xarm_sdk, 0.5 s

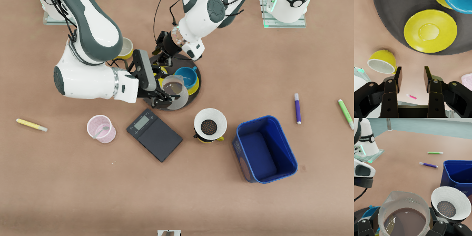R 512 14 262, -24 79 -56, 96 29 0, 74. L 330 -63 140, -5 -55 -83, 98 13 -15, 38. Camera 880 28 1038, -32 -1 -95, -1 100 0
right.set_servo_cartesian([511.6, 14.1, 262.4, -179.6, -55.9, 106.7])
right.set_gripper_position(709)
left.set_servo_cartesian([329.5, -62.9, 140.2, -169.7, 32.0, 103.4])
left.set_gripper_position(366)

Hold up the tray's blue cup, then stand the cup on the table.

right.set_servo_cartesian([511.5, 14.5, 262.5, -179.6, -55.9, 106.7])
right.set_gripper_position(328)
left.set_servo_cartesian([413.6, 77.1, 142.0, -166.6, 38.4, 106.5])
left.set_gripper_position(365)
